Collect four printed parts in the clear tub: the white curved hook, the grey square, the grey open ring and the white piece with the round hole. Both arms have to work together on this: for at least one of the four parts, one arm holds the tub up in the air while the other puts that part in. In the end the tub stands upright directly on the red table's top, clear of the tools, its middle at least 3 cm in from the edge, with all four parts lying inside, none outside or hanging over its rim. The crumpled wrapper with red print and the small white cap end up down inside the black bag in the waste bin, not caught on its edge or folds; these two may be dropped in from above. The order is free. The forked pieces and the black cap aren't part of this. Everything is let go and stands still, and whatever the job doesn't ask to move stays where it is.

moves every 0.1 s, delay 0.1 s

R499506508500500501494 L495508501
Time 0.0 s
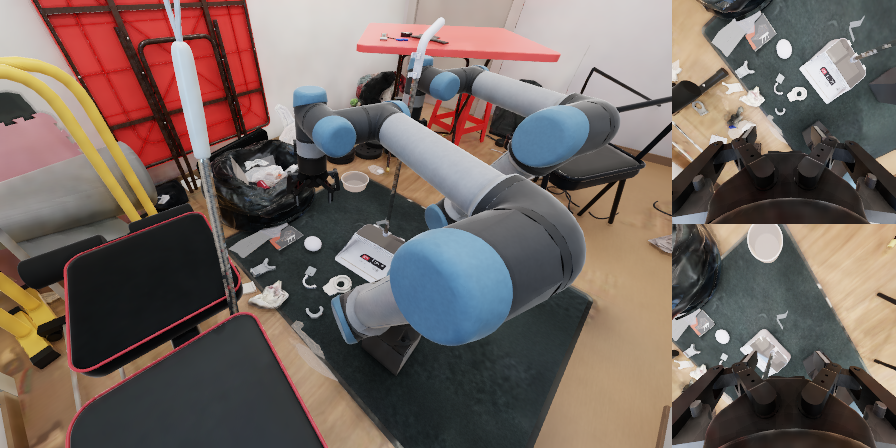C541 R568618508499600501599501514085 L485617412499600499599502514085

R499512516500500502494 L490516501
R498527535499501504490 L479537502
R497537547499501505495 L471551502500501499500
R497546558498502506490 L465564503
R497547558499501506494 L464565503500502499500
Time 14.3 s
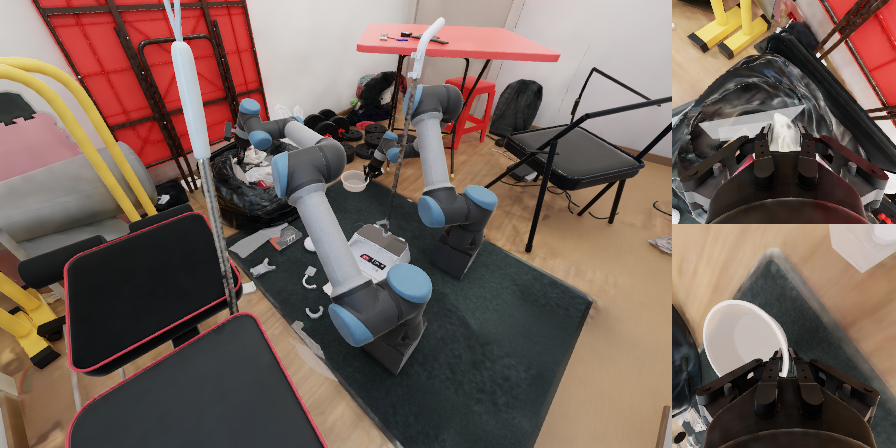C541 R548721604464593498593536505009 L389652541460589522485470594038

L501506501
L501506500
L501506500
L501504500
L500503500
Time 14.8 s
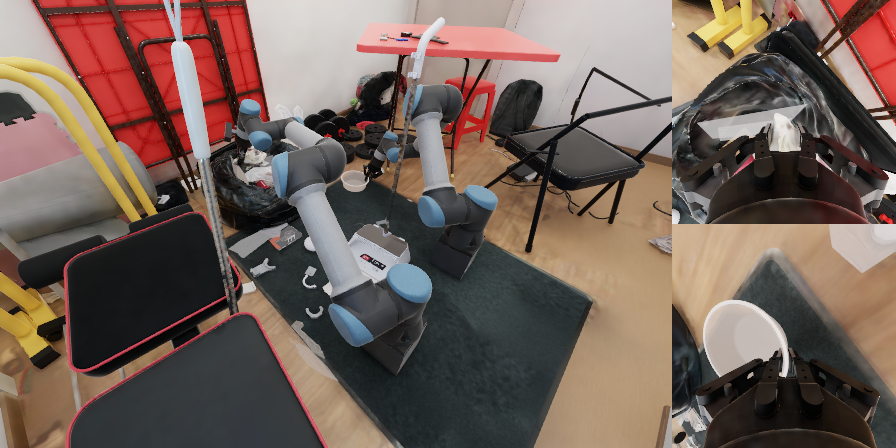C541 R548721604464593498593536505009 L389653541460589522485470594038

L500502500
hold
hold
hold
L500500500500500500540
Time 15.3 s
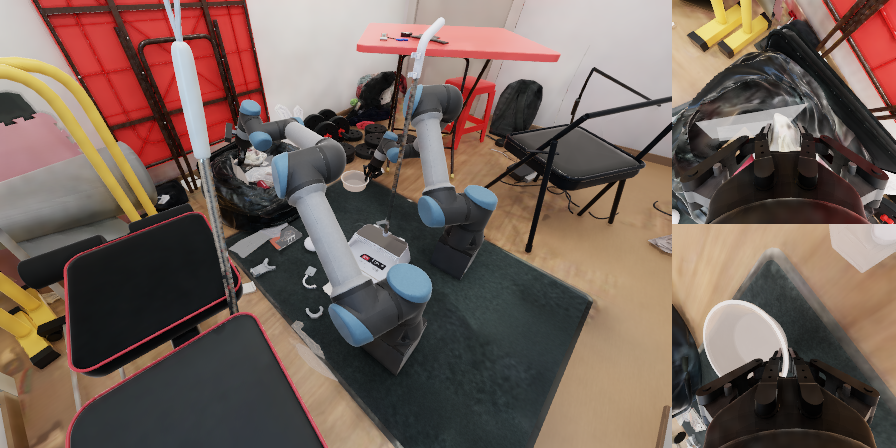C541 R548721604464593498593536505009 L389654541460589522485470594038

L500500500500500500540
L500500500500500500540
L500499500500500500539
L503491498500500500528
L507482496500500500516
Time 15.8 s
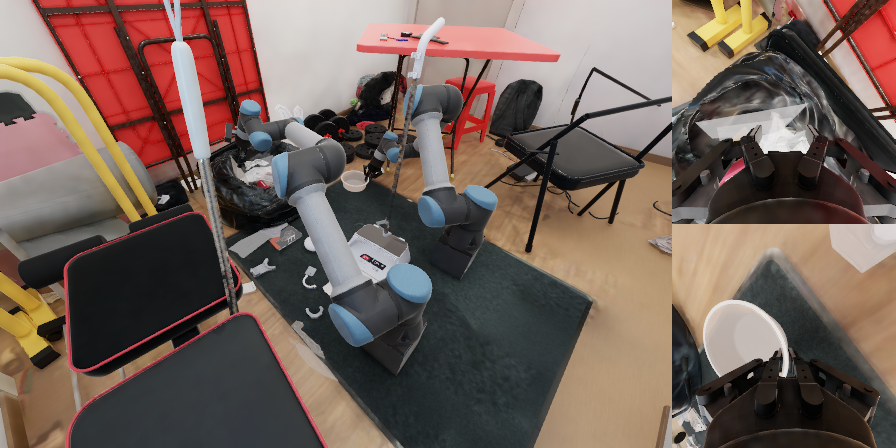C541 R548721604464593498593536505009 L389654541460589522485470594080

L526482481498505500505
L542486468497509499500
L556498455494519497500
L557503455492526496500
L558512454491529496500
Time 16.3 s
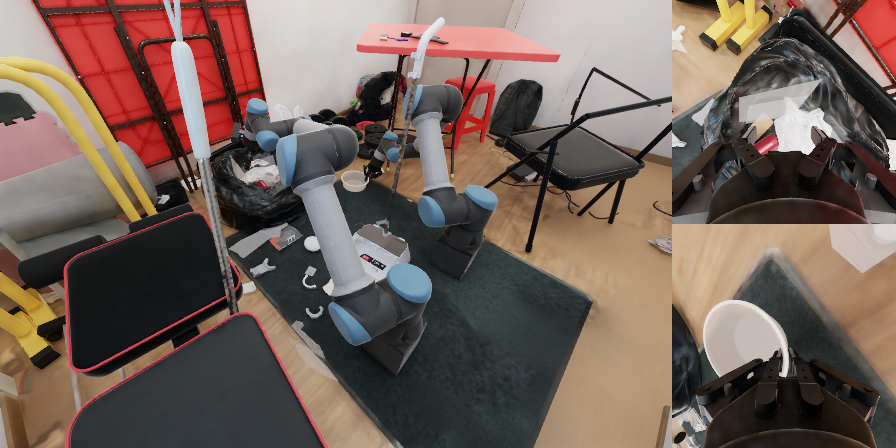C541 R548721604464593498593536505009 L407652526467592522503478597085

L558515455491526496500
L556519456492524496500
L556521456492524496500
L555524458493524497500
L555528459492524497500
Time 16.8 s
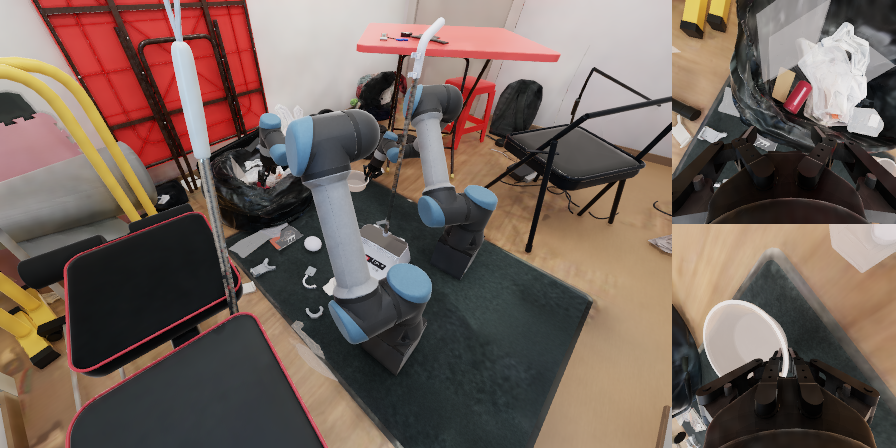C541 R548721604464593498593536505009 L433663506482597518540490591085

L553533462492524497500
L552536463492524496500
L550540466493523496500
L549543467493523496500
L546547470492525496500
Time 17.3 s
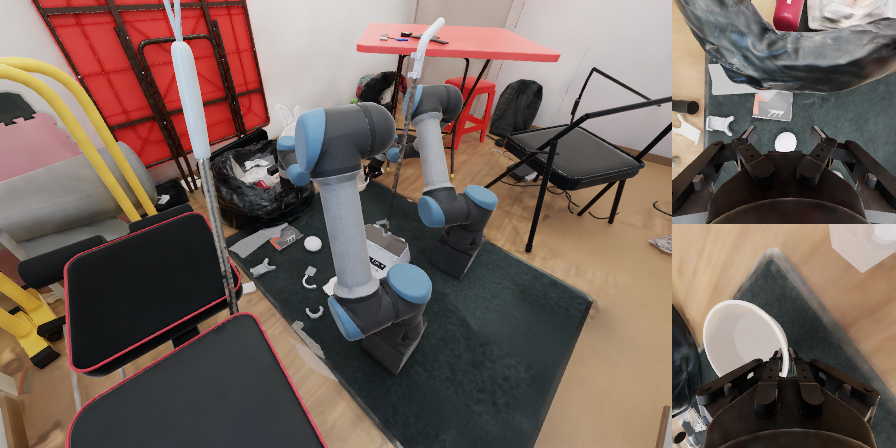C541 R548721604464593498593536505009 L456682489493599510570498571085

L545549470491527496500
L539550475493523496500
L535551477494518497500
L524550485497509498500
L517550489499504500500
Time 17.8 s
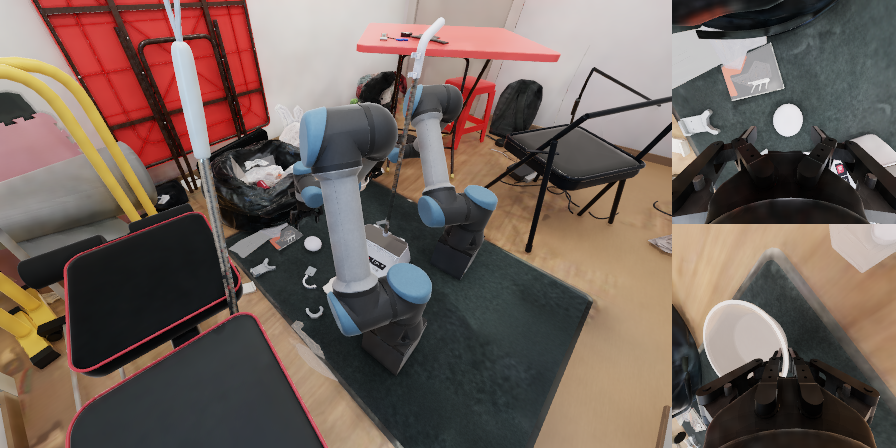C541 R548721604464593498593536505009 L473705477500600499589500545085

L507539496
L504528498
L501512501
L501505501
L500499501
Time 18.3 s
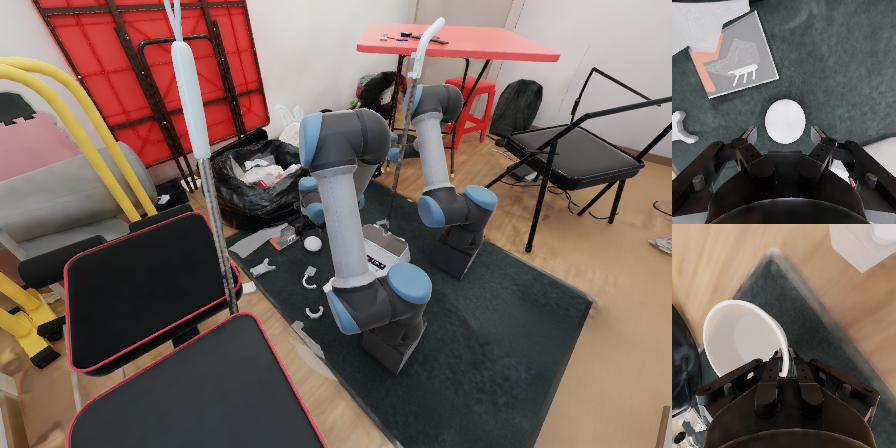C541 R548721604464593498593536505009 L475716476500600500589500545085

hold
L500508500
L501516501
L501527500
L501531500500501499500
L501529500
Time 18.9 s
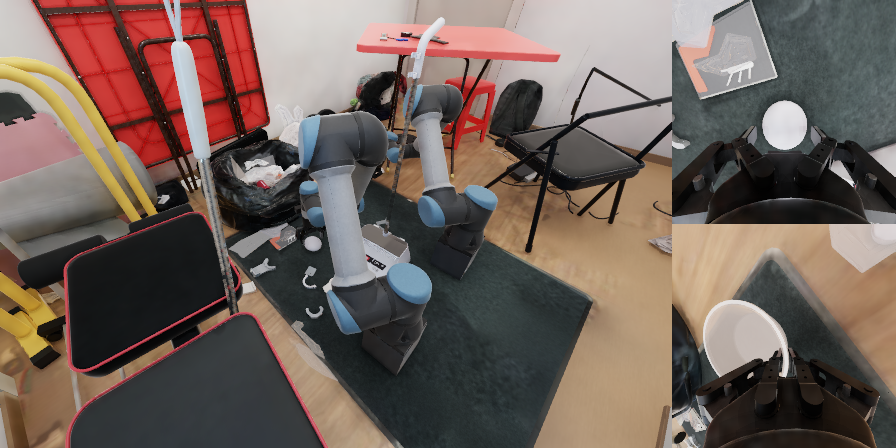C541 R548721604464593498593536505009 L475724476500600500589500545085

L501523501
L500510501500500500460
L499502501500500500460
L499497501500500500460
L499498502500500500460
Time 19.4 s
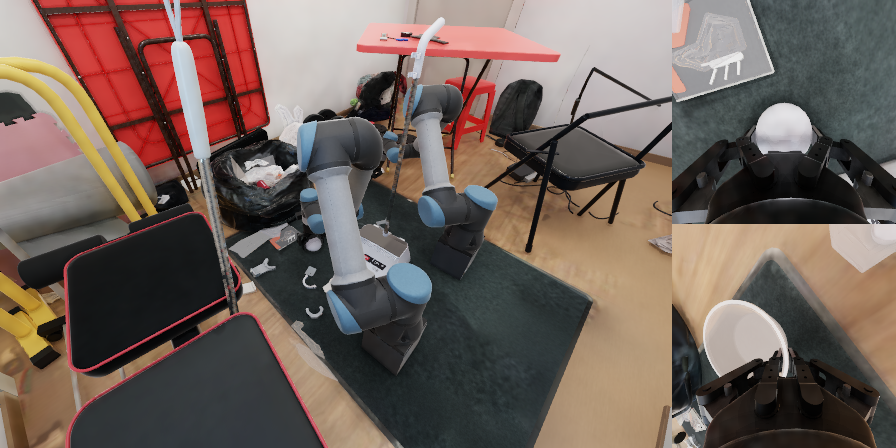C541 R548721604464593498593536505009 L475730475501600499590500544077

L499498502500500500460
L499498502500500501460
hold
hold
hold
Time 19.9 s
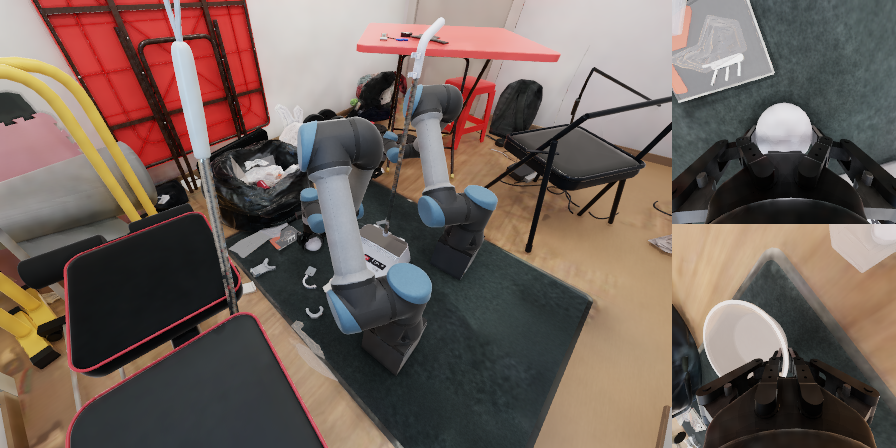C541 R548721604464593498593536505009 L475730476500600499590500544077

hold
R500489500 L500489500
R500478500 L500478500
R499456490 L498455509
R499443479 L496440517
R497441457500495500491 L492431531505500502490
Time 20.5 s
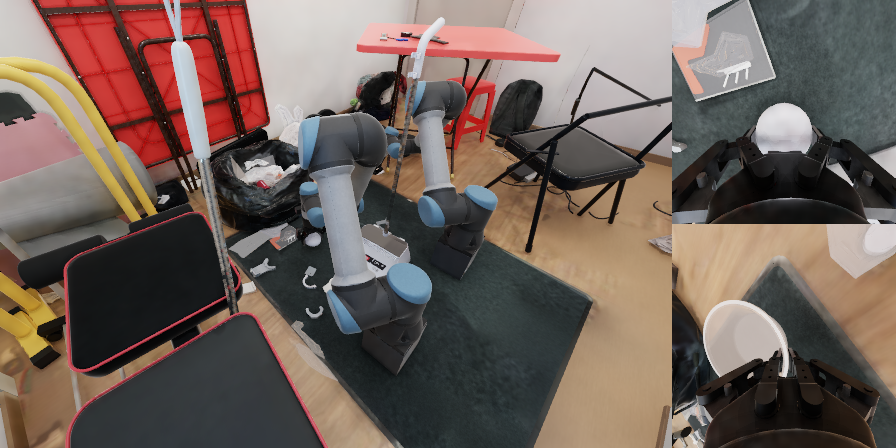C541 R548708601464593498593536505009 L475716479500600499590500544077

R495451442500489500491 L490433539509500504490
R494464428500484500491 L488436547511500506490
R494470425500483500491 L487437550510500507490
R493477423500484500491 L485440552510500507490
R491479422500484500491 L484442553511500506490
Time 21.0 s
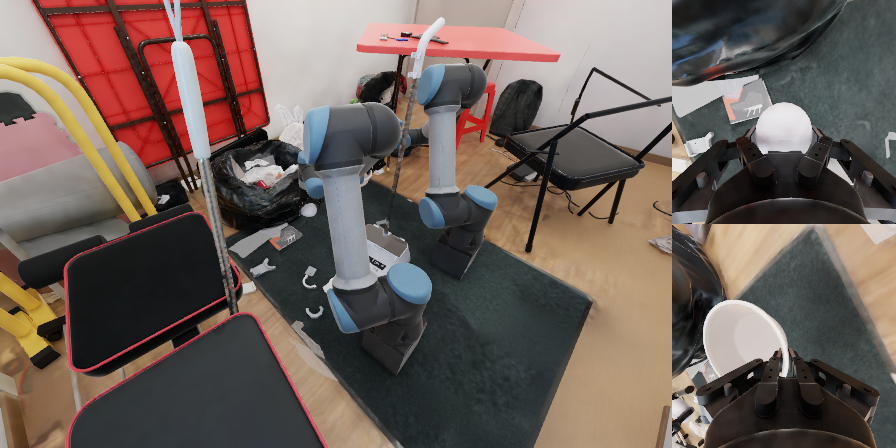C541 R546690572465593490590536525009 L469687499491599514590501544077

R487482422500484500491 L481444554511500506490
R484484423500484499491 L478445554511500506490
R477487424500484499491 L472448555510500506490
R472488424500484500491 L468453555509500506490
R465491427499484500491 L460462555508500506490
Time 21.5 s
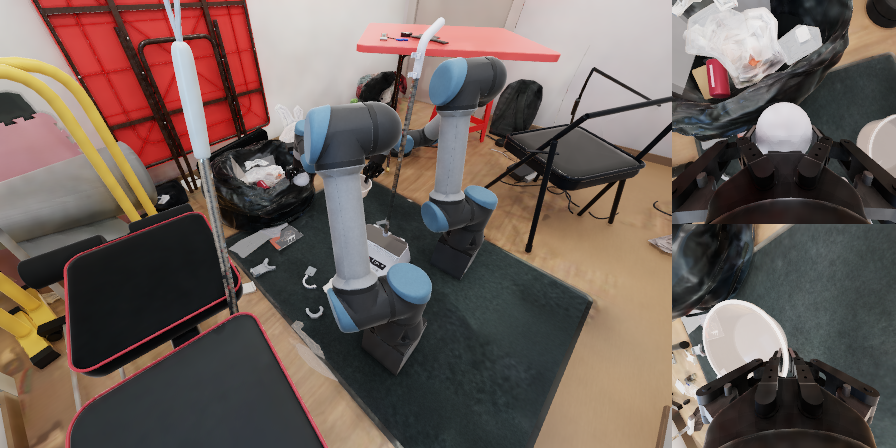C541 R538683537469593483581536546009 L458662524483594531589502545077

R460493430499485500491 L454468554509500506490
R454497434500485500491 L450479556509500505490
R450499437500485500492 L450486558509500505490
R450500444500486500492 L452499562505500503490
R452502451499487499492 L454506564
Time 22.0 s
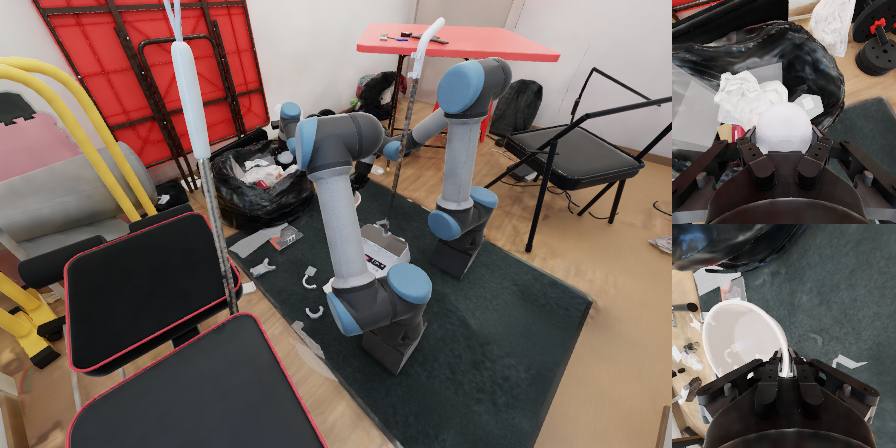C541 R517681508474593476568536564009 L437650550475587543589503545077

R465502465500491500492 L461515561
R476503476500494500492 L467520556
R490502489 L478518539
R496502495 L484515527
R500502499 L493510510
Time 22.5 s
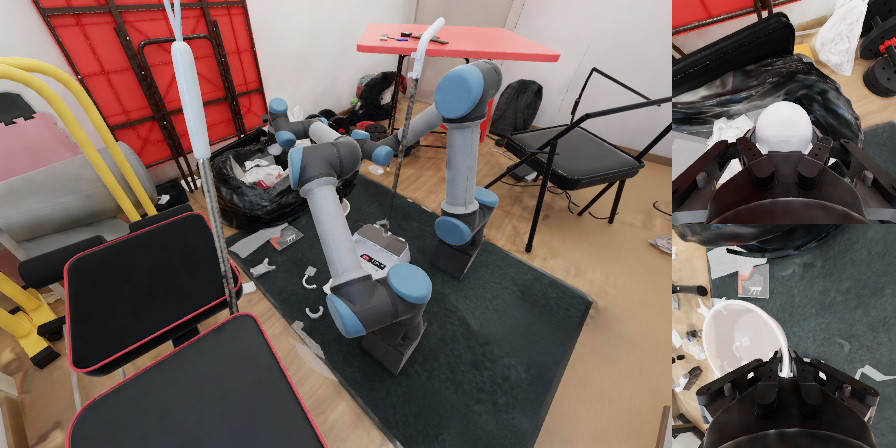C541 R507681498476593474562536570009 L424655572475587543589503545077

R500502499 L496507505
R500502499 L500506499
R500502499 L500504499
L500505499
L499503500
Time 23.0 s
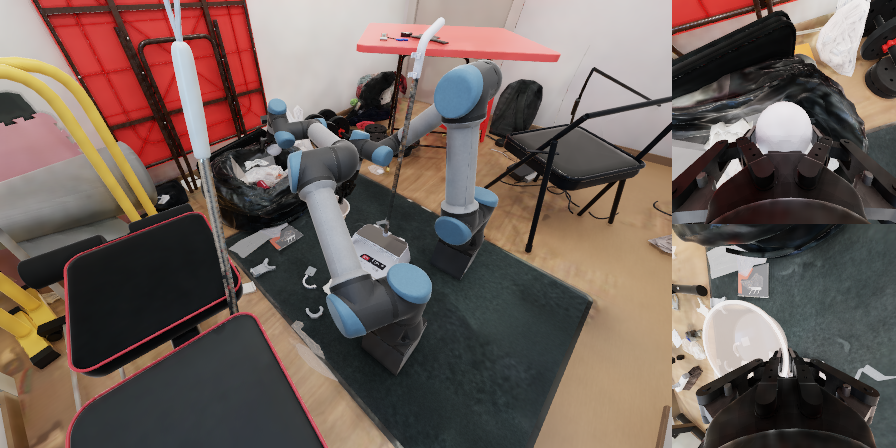C541 R507681498476593474562536570009 L423657573475587543589503545077

L499502500
L500502500
L500502499
hold
hold
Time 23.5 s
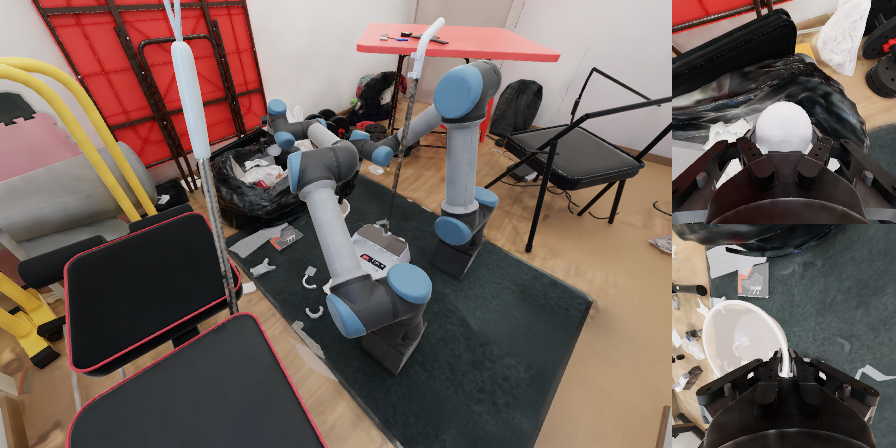C541 R507681498476593473562536570009 L423657573475587543589503545077

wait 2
L500500500500500500514
L500500500500500500508
L500499500500500500508
L500499500500500500505
L503490496
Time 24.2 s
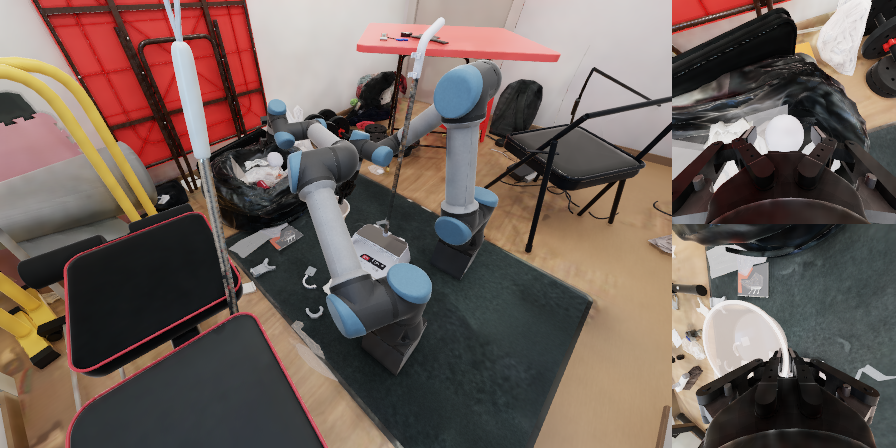C541 R507681498476593473562536570009 L423657573475587543589503545085

L505481492
L513480469500499500495
L520486448499499499495
L526497430496498497489
L526500429494497496494
